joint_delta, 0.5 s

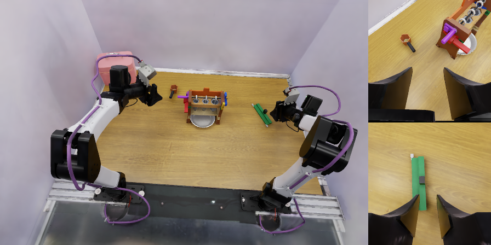R joints -25 99 53 7 -36 -28, 423 -400 72, 81 28 -52, 34 -94 2, 33. L joints -4 81 58 -6 40 19, 389 181 203, 63 -68 -38, -73 -68 0, 58. Camera -171 36 843, 54 2 -84, 6 -100 2

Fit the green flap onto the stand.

R499503493498465487499 L500500500500500500499
